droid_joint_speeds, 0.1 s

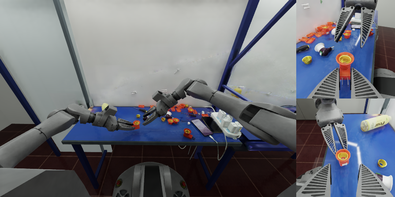R joints -29 -33 -57 -79 19 -28 68, 307 50 98, -2 71 -70, 100 2 0, 70. L joints 73 52 18 -94 -27 19 -59, 285 133 56, 31 -79 -53, -93 -38 2, 27. Base. Camera -240 26 569, 87 1 -50, 2 -100 1

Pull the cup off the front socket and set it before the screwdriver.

[0.04, 0.10, -0.03, 0.06, -0.02, 0.03, 0.00, 0.42, -0.54, -0.28, 0.30, 0.95, 0.21, -0.69, -0.44, 1.00, 0.000, 0.000, 0.00]
